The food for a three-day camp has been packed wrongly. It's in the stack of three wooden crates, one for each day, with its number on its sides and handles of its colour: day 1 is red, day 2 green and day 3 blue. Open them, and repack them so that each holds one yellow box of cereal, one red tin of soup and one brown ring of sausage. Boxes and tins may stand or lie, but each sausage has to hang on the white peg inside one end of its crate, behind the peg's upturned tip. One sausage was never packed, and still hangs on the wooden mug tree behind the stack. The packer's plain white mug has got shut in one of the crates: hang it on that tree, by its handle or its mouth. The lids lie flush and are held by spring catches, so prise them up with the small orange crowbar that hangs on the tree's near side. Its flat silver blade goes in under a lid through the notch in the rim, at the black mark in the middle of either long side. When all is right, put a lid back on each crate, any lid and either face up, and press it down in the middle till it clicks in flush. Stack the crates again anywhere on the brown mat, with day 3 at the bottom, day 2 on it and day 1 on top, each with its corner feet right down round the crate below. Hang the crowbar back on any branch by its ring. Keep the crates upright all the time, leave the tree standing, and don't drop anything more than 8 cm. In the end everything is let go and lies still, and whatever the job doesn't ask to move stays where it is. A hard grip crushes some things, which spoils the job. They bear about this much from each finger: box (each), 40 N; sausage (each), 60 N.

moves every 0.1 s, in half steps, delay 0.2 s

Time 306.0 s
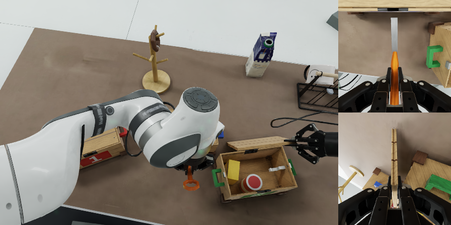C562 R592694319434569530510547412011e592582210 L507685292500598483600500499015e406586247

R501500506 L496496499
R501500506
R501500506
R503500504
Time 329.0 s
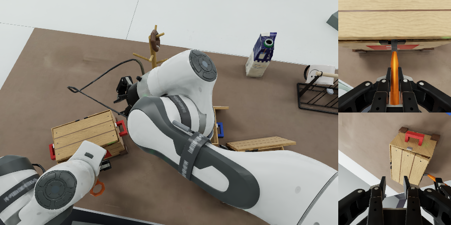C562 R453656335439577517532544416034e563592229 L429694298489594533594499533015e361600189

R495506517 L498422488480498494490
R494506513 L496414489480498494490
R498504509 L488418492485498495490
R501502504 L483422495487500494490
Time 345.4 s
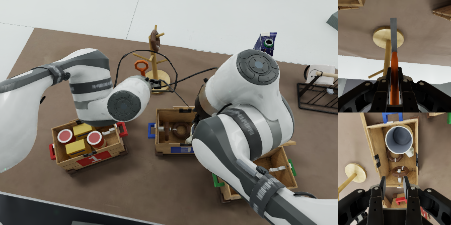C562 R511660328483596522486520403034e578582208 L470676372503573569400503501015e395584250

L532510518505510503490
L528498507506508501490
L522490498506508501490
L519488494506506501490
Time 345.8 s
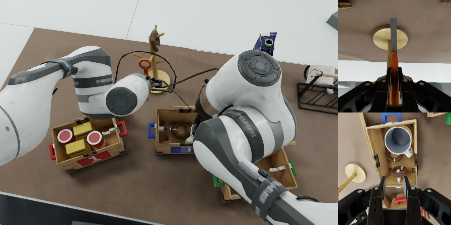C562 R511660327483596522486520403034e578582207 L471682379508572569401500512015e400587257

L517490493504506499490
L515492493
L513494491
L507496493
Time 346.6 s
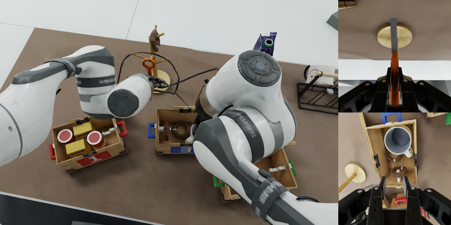C562 R511660327483596522486520403034e578582207 L474681379511570570401500515015e400587257

L496498499
L496498499
L496498499
L496498499
L496498499
hold
L496500499
L496502499
L496502499
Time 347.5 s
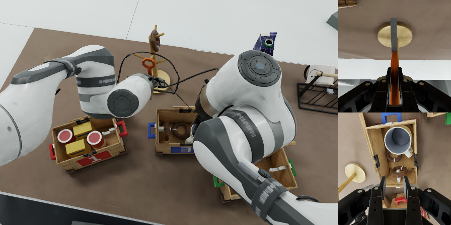C562 R511660327483596522486520403034e578582207 L474681379511570570401500515015e400587257

L496502499
L498508509
L500514518502500502490
L502522530
L506530540
L514536548
L521538557
L526538562
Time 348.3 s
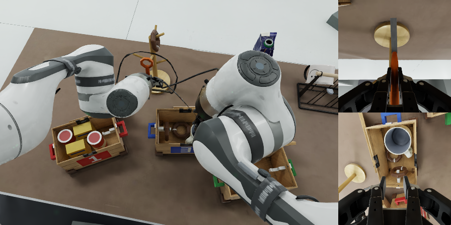C562 R511660327484596522486520403034e578582207 L472682381509570571401499514015e401587258

L529540566
L528538562
L528534558
L526530552
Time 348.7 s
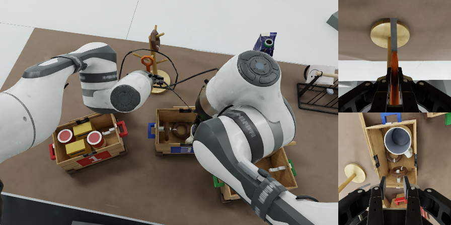C562 R511660327484596522486520403034e578582207 L473686386508570571401498514015e404590262

L525526546
L524524538
L523524532
L521526526
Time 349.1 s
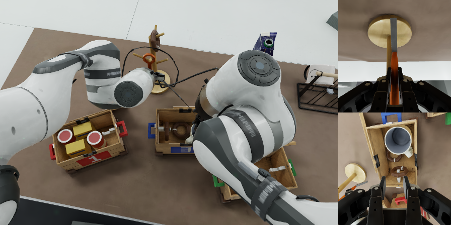C562 R511660327483596522486520403034e578582207 L474689391508570571401498514015e407592266

L521528524
L518524521
L518520521
L518516519
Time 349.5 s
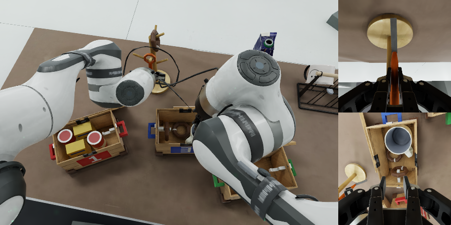C562 R511660327483596522486520403034e578582207 L474691392508570571401498514015e408593268

L518514517
L518514517
L518514517
L515514515
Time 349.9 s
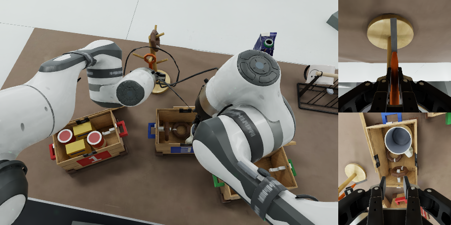C562 R511660327483596522486520403034e578582207 L474691393509570571401498514015e409594268

L511510514
L508504509
hold
hold
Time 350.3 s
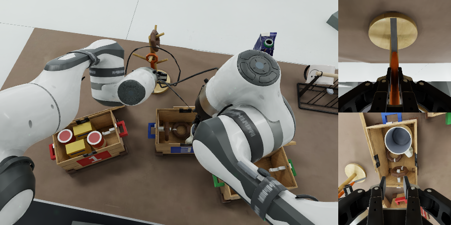C562 R511660327483596522486520403034e578582207 L476693395510570571401499515015e410595270

L497496494
L497496494
L497496494
L497496494
L497496494
L497496494
L497496494
L497496494
L497496494500500500531
L497498494500500500531
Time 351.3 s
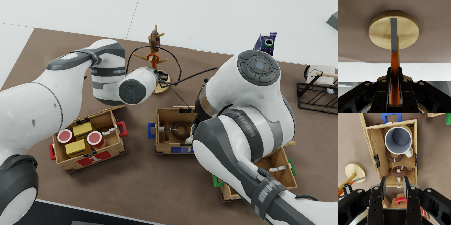C562 R511660327483596522486520403034e578582207 L477693396510570571401499515015e411596271

L497500494500500500531
L497502494498500500522
L497504494498500500510
L497506494
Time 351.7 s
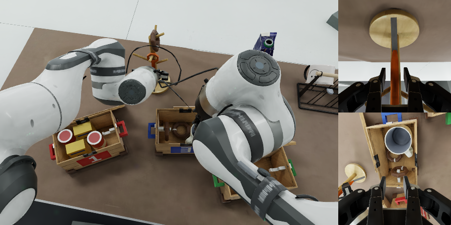C562 R511660327483596522486520403034e578582207 L477692396511569572401499515041e411596271

L497504496
hold
hold
hold
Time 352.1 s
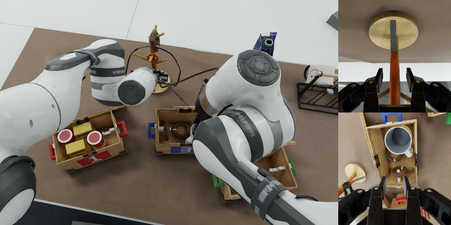C562 R511660327483596522486520403034e578582207 L476693395510569571401499515045e410595270

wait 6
L500490490
L498480478
L495468466
L492462459
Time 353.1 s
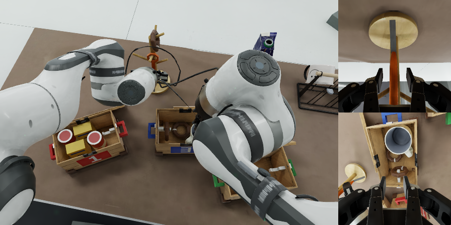C562 R511660327483596522486520403034e578582207 L476692395511569571401499516045e410595270

L485444442
L480432427
L450426412490470500500
L420424404479444498500
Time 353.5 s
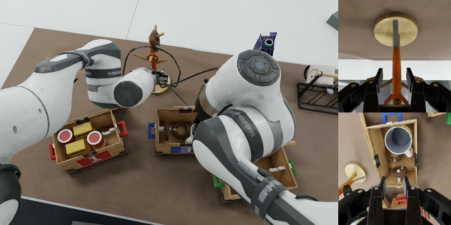C562 R511660327483596522486520403034e578582207 L477686389512569571401500517045e406592265

L390434405469416496500
L374442408462400493500
L368452418461390487500
L372458429464382481500
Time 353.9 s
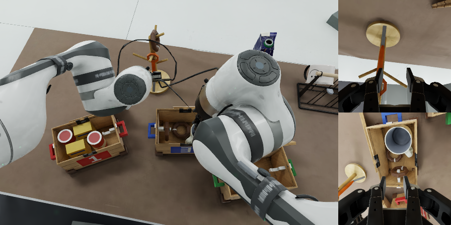C562 R511660327483596522486520403034e578582207 L465676377493577563401502487045e398586254

L379456442468378474500
L382456450472376471500
L379454456479376465500
L377452455483374463500
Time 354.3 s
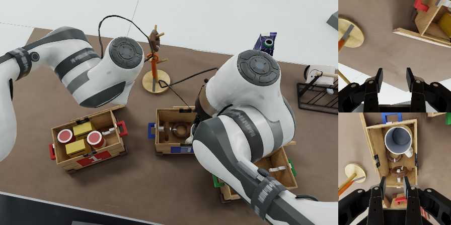C562 R511660327483596522486520403034e578582207 L444670364471590534425501434045e392584247

L377448453490374459500
L376446447494372458500
L381446446500378459500
L387452443503384461500
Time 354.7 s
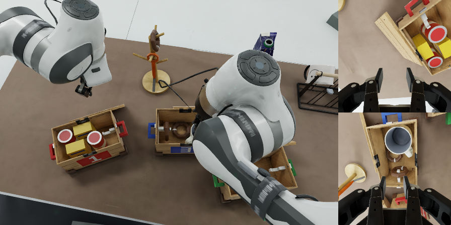C562 R511660327483596522486520403034e578582207 L425664356477597506478501402045e387583244

L415466449504408469500
L439478457504428477500
L470490471502456487500
L491498485501472494500
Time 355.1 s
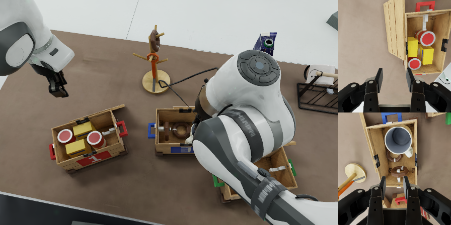C562 R511660327483596522486520403034e578582207 L408657350495600499531501405045e379583235

L501502496500484498500
L503504504500488500500
L503502506500490500500
L503500506502490500500
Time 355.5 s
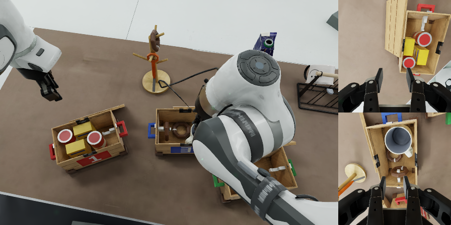C562 R511660327483596522486520403034e578582207 L405656346499600499541500409045e375583230

L503500506502492500500
L503500506
L503500506
L501500504
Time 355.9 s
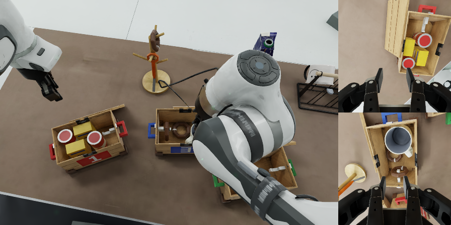C562 R511660327483596522486520403034e578582207 L405656346499600500545500411045e375583230

L501502504
hold
hold
hold
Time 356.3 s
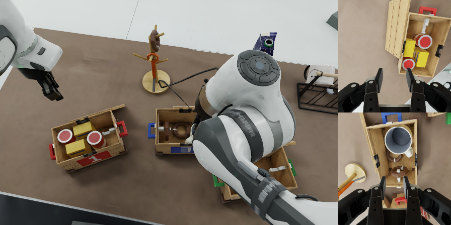C562 R511660327483596522486520403034e578582207 L406656347500600500546500411045e375583230

hold
R524500489498510498500 L528508499498500500483
R547500479495520497500 L556514497498500500483
R590502458491538496500 L607524493500498500483
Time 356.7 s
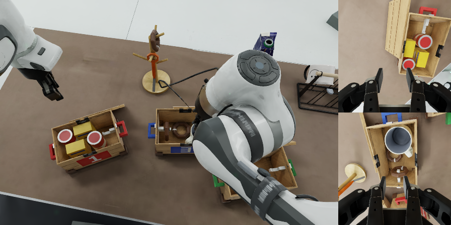C562 R511660327483596522486520403034e578582207 L406656347500600500546500411045e375583230

R626500435486550492500 L643534492
R653498419484558491500 L668540492
R664496409484562491500 L675544490498498502500
R661496407484562493500 L674544493496496503500
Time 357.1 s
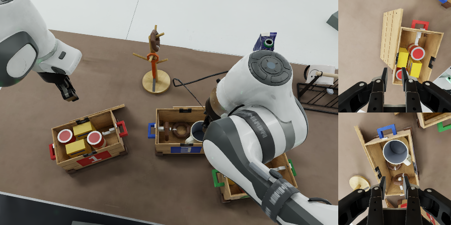C562 R521660325488597520471516406034e580582204 L421659345501600501546500411028e378583232

R656500410484562493500 L673540497
R626502424489550494500 L672534503496496501500
R598504438491540494500 L674532505498496500500
R559504456495526495500 L676532506
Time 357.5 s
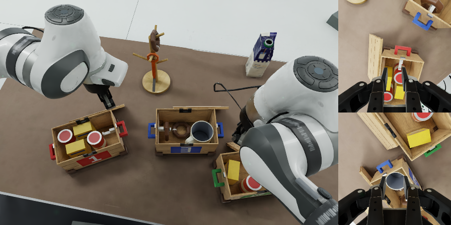C562 R543659315495599514445509417034e586581193 L447666341500600501547501412028e385583239

R535506469497516494500 L680534505498496500500
R520504480499510496500 L682534503
R515504483499508496500 L684536505496496501500
R515502485499506496500 L684538505496496501500
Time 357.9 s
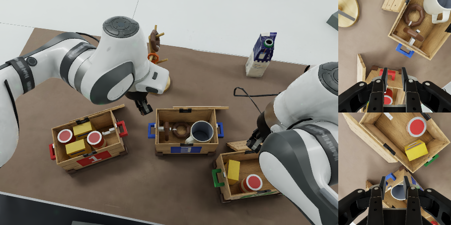C562 R551659310497599512436507424034e588581187 L472671339500600501549501413028e396584248

R515500485499506496500 L685538507
R513500485499504496500e487502484 L673548509496496503500
R508498488e487502484 L659558512
R502498491 L607568516
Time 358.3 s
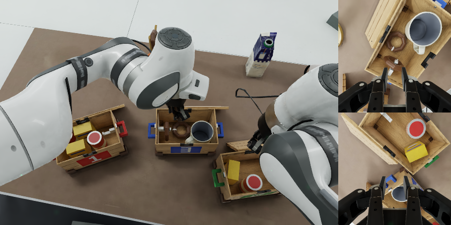C562 R553660309498599511434507425034e587581187 L499677337501600500551500414028e409590258

R497500496 L559572521
R494500499 L521550524501500506500
R494502501 L501522526
R494502501 L496500523505500503500
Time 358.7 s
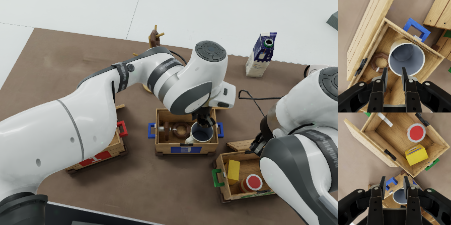C562 R554660308500599512434509425034e586582184 L516688335501600498552497415028e421598265

R494502501 L494490522505500503500
R494502501 L494490520505500503500
R494500503 L491492518505500505500
R496500503 L492496514
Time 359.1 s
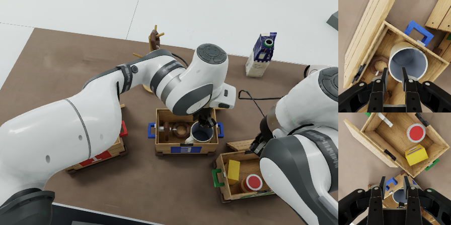C562 R554660308501599512434509425034e586582184 L517690336502600497552497415028e422599267

L495498507
hold
hold
hold
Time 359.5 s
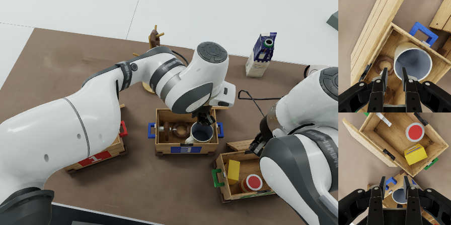C562 R553660308500599511433508426034e586582184 L516689339500600500552500415028e422599267

L502504500
L502504502
hold
hold
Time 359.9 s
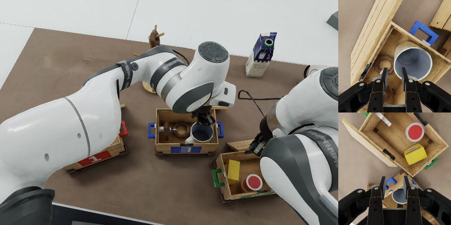C562 R553660308499599511434508426034e586582184 L516689338499600500552500415028e422599267

hold
hold
hold
L498512498
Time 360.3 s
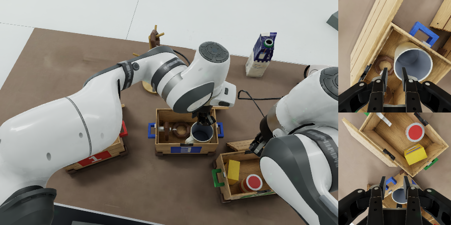C562 R553660308499599511434508425034e586582184 L516689339499600500552500415028e423600268

L498526498
L498538498
L500546498
L500550498
L500550498
L497544496
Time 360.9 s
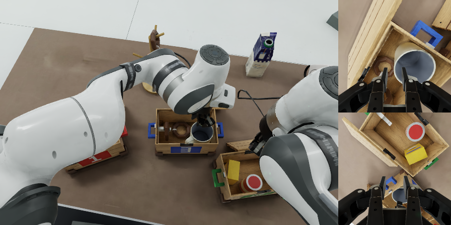C562 R553660308499599511434508425034e586582185 L516693339498600499552500415028e424601269

L497536496
L497524496
L495514497
L495508497
